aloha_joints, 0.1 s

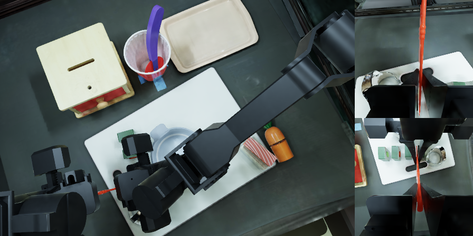R joints -16 79 61 -55 -3 -9, 85 -181 135, 5 30 -95, 99 -16 0, 3. L joints 12 130 94 -10 17 17, 97 -118 56, -11 -72 -69, -99 16 -1, 2. Camera 104 -3 704, -15 7 -99, 41 91 0
[0.205, 2.271, 1.640, -0.167, 0.293, 0.298, 0.02, -0.285, 1.372, 1.073, -0.961, -0.048, -0.151, 0.04]

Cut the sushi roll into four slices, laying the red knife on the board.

[0.202, 2.249, 1.651, -0.204, 0.287, 0.295, 0.00, -0.282, 1.369, 1.122, -1.015, -0.045, -0.153, 0.00]
